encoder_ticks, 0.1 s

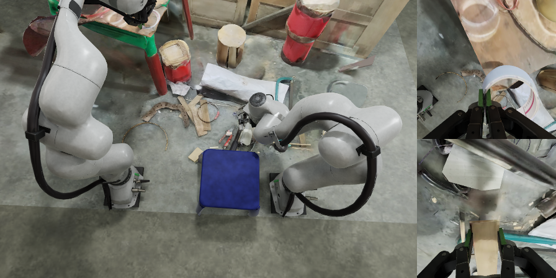R joints 24 -10 8 -166 -25 146 -41, 283 -288 85, 3 -28 -96, 99 12 0, 43. L joints 16 -15 -35 -93 8 87 -65, 476 274 571, 20 24 -95, 76 -65 0, 6. Camera -232 3 1274, 35 0 -94, 4 -100 2
2326,1932,2140,165,1767,3706,1581,43,2231,1878,1652,989,2144,3042,1305,6

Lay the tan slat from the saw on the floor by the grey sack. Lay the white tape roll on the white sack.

2283,1958,2108,191,1746,3711,1580,3,2210,1905,1603,1017,2160,3036,1294,0
